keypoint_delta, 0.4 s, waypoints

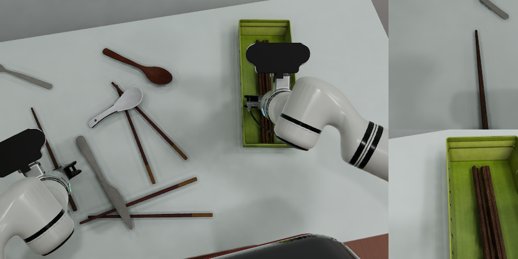R 143 753 377, 0 87 50, 100 0 -2, 15. L -270 769 224, -26 86 43, 86 0 50, 6. Camera 781, 0 92 38, 100 0 0

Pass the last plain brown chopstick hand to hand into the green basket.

R501460499503501499494501500 L504493499495500495506500501
